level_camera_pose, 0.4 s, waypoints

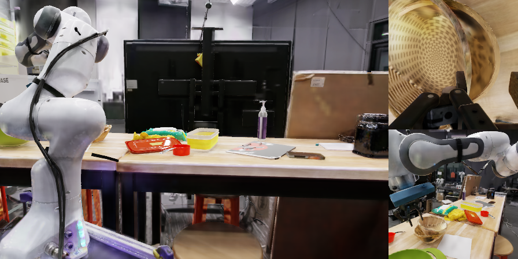R -618 99 1180, 30 95 0, -89 28 37, 45. Camera 229, 0 14 99, 100 -2 0
R346525545530595500411528537045

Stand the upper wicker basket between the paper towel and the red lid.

R349524549535594497417533545045
